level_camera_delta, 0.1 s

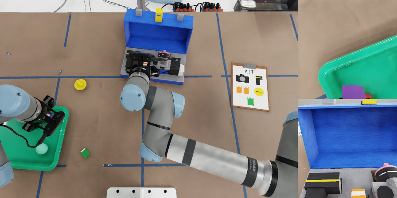R -15 731 430, 11 65 76, 99 0 -14, 21. L -400 724 197, -21 97 12, -48 1 -88, 36. Camera 821, 0 94 35, 100 0 0

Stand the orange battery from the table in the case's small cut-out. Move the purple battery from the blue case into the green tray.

R497501499500500500479 L483537487500503502464
